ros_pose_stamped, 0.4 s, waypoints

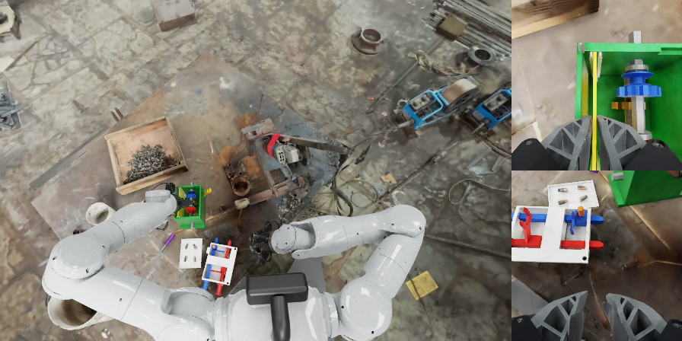R 227 42 141, 13 53 -84, 97 -23 0, 20. L 415 346 114, 34 0 -94, 0 -100 0, 3. Camera 51 39 1213, 41 -2 -91, -5 -100 -1
right_pose: {position: {x: 0.2269, y: 0.0419, z: 0.1413}, orientation: {x: -0.753, y: -0.594, z: -0.222, w: 0.173}}
right_gripper: {position: 0.0203}
left_pose: {position: {x: 0.4149, y: 0.3465, z: 0.1144}, orientation: {x: -0.985, y: 0.000, z: -0.175, w: 0.001}}
left_gripper: {position: 0.0029}

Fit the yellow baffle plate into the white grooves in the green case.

right_pose: {position: {x: 0.2265, y: 0.0423, z: 0.1412}, orientation: {x: -0.754, y: -0.593, z: -0.222, w: 0.174}}
right_gripper: {position: 0.0197}
left_pose: {position: {x: 0.4134, y: 0.3474, z: 0.1125}, orientation: {x: -0.984, y: 0.000, z: -0.179, w: 0.001}}
left_gripper: {position: 0.0179}
